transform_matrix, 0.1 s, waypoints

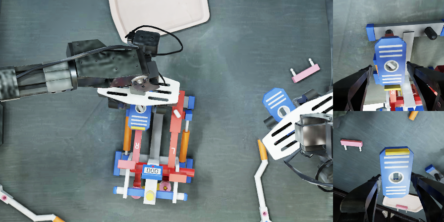R 26 -229 173, 17 -1 -98, -54 83 -11, 45. L 39 52 86, -21 2 -98, -12 -99 0, 54. Camera 3 6 871, 3 -2 -100, 0 -100 2
right matrix: -0.821 -0.544 0.173 0.026 -0.554 0.833 -0.013 -0.229 -0.137 -0.107 -0.985 0.173; gripper: 0.045
left matrix: 0.970 -0.118 -0.214 0.039 -0.116 -0.993 0.021 0.052 -0.215 0.005 -0.977 0.086; gripper: 0.054

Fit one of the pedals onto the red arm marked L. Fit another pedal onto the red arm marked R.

right matrix: -0.823 -0.540 0.177 0.026 -0.550 0.835 -0.010 -0.229 -0.142 -0.106 -0.984 0.173; gripper: 0.033
left matrix: 0.972 -0.107 -0.207 0.043 -0.109 -0.994 0.004 0.051 -0.207 0.019 -0.978 0.115
